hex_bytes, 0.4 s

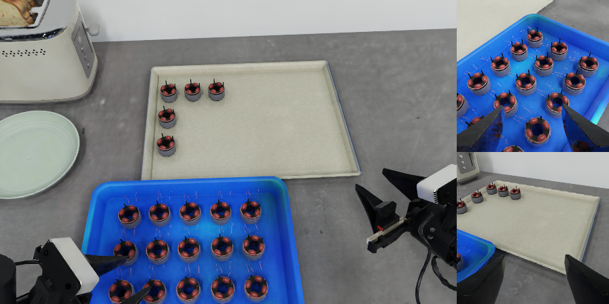R 212 484 294, -49 29 82, 87 3 50, 51. L -124 494 160, 61 54 58, 67 3 -74, 49. Camera 604, 0 81 59, 100 0 0

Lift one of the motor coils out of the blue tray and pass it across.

89F7D3A619B27AC7647008D79159BB56D65FA00758
